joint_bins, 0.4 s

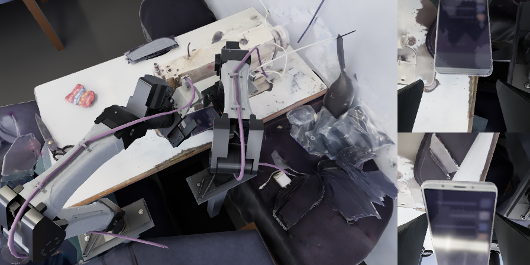R joints -30 68 57 -75 -3 54, 163 -238 129, 7 2 -100, -99 -12 -7, 77. L joints -59 72 62 -35 14 19, 147 -114 190, 14 -71 -69, -99 -13 -7, 86. Camera -203 -9 857, 40 -19 -90, -44 -90 -1

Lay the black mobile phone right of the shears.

128 128 128 128 128 128 181 122 134 119 151 126 123 254
